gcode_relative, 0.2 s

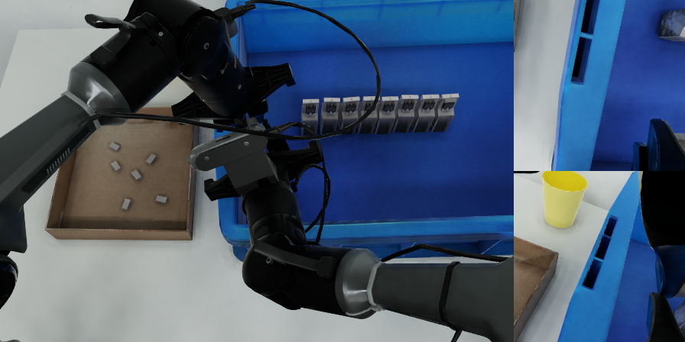R 306 43 173, 93 14 -35, 24 -93 26, 24. L 325 51 188, 22 -21 -95, 22 -94 25, 15. Camera -19 -1 715, 45 7 -89, 3 -100 -6

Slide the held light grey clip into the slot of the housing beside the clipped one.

T1 G91 G1 X0.0 Y0.0 Z0.0 A0.0 B0.0 C0.0 S12.3
T2 G91 G1 X0.0 Y0.0 Z0.0 A0.0 B0.0 C0.0 S11.6
